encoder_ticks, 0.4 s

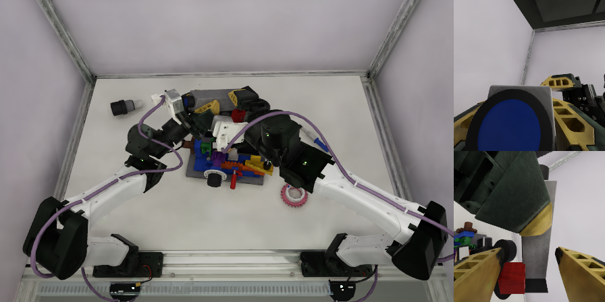R joints 50 73 65 -1 13 -62, 302 1 362, 78 60 -16, 38 -26 89, 73. L joints -30 76 43 55 23 -23, 318 47 381, 54 -76 35, -84 -50 22, 42. Camera -159 -4 966, 49 2 -87, 0 -100 -2
2619,2879,2790,2037,2192,1340,73,1703,2908,2538,2679,2308,1787,42

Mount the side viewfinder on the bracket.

2613,2905,2824,2049,2164,1333,74,1703,2908,2538,2678,2308,1787,0
